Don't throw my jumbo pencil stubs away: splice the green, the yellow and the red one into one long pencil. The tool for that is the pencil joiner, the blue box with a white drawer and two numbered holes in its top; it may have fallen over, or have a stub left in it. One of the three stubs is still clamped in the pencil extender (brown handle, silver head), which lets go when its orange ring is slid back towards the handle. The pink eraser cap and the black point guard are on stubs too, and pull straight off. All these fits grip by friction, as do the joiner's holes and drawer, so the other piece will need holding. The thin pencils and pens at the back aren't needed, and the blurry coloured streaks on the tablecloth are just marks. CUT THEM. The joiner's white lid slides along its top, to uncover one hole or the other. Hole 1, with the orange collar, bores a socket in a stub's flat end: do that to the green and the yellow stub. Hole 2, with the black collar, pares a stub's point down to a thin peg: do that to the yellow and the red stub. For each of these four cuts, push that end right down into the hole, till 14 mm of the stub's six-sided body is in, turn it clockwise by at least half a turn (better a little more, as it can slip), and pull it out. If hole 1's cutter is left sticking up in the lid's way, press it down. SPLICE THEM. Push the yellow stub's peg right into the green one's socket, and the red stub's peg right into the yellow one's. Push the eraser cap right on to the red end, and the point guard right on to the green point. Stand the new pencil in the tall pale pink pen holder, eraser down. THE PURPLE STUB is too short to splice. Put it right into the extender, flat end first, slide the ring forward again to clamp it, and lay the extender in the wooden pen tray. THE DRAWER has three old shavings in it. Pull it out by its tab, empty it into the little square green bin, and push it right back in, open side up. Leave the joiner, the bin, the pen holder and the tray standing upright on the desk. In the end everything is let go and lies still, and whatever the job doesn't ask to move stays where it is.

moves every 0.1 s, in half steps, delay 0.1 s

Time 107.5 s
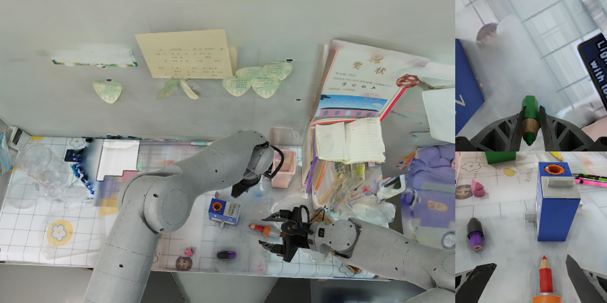C566 R523788314425562521525497597065e606684265 L513791348500600500552500585016e466680302

R519500487500500490500 L515522489
R521502491499500487500 L510518493
R525506489499502484500 L505514496500498500490
R525504489498502486500 L503514500
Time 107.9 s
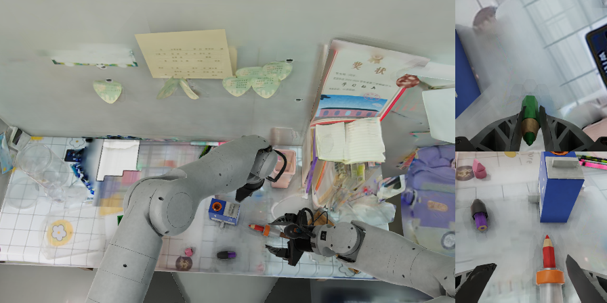C566 R528789311431570521525495597065e608681261 L516794347500600500550500586016e468684302

R527506490498502486500 L501514498e493522503
R519504494500500490500 L501512498e490520503
R517506497500500490500 L502510497
R523510499498500486500 L500510497
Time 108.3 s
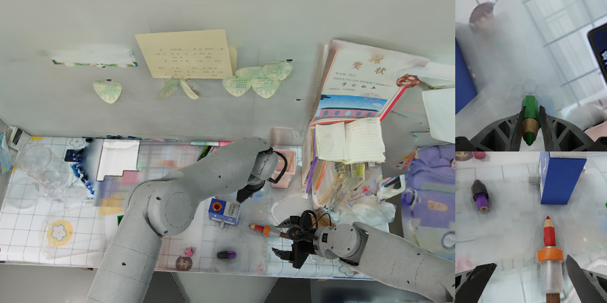C566 R533790310438576521525494597065e609680258 L516796346500600500550500587016e467687302

R524508500498500486500 L498512499
R522508501498500489500 L500512500
R518508498498500489500 L500510500
R516506499499500492500 L500510500
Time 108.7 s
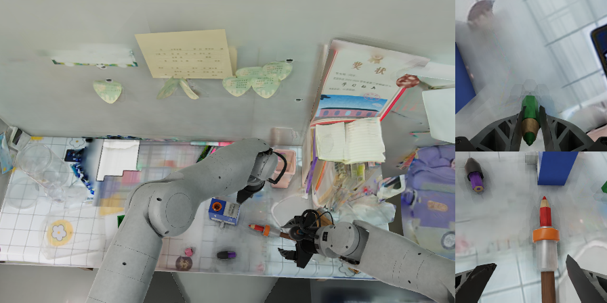C566 R537792310446582520525493596065e609679258 L516798346500600500550500587016e467688302

R512504501500500493500 L500508500
R512508504499500492500 L498508499e492514501
R511508505497500493500e492492514 L498508499e492516501
R511506505499500494500 L500508497
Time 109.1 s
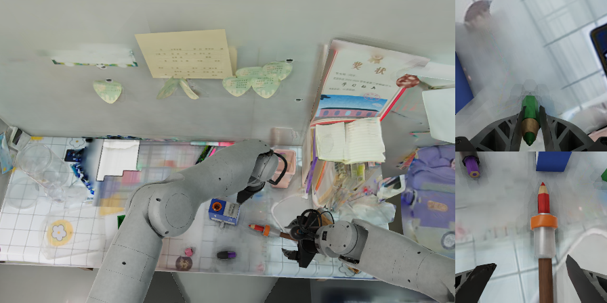C566 R540793310450585519525493597065e609678258 L516799346500600500550500586016e467690302

R512506504 L498506499
R509506504499500494500 L497506500
R509506504 L499506502
R506504505501500496500 L499506502
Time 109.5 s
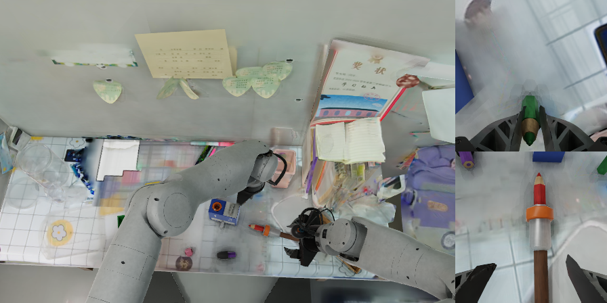C566 R542794311453586519525493597065e608677260 L516800346500600500550500587016e467691302

R508506506501500496500 L500504500
R508506503499500494500 L500506497
R509506504 L500506497
R506504505500500497500 L498506499
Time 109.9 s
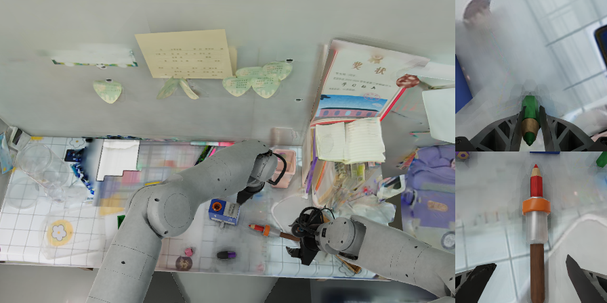C566 R543795312456588519525492596065e608677261 L516800346500600500550500587016e467691302

R506504505499500494500 L500506500e493514500
R508504503 L500506500e493516500
R506504505500500497500 L501506496
R505504504 L498506499
